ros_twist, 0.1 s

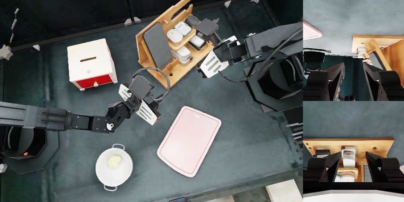R 96 -198 101, 37 24 -90, -51 86 2, 47. L 39 -17 93, 47 -74 -47, 84 54 -1, 39. Camera -181 22 665, 32 -3 -95, -22 -97 -5

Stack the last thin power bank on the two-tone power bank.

right_twist: {linear: {x: 0.000, y: 0.000, z: 0.000}, angular: {x: 0.00, y: 0.00, z: 0.00}}
right_gripper: {position: 0.048}
left_twist: {linear: {x: -0.019, y: 0.015, z: 0.005}, angular: {x: 0.00, y: 0.00, z: 0.00}}
left_gripper: {position: 0.040}
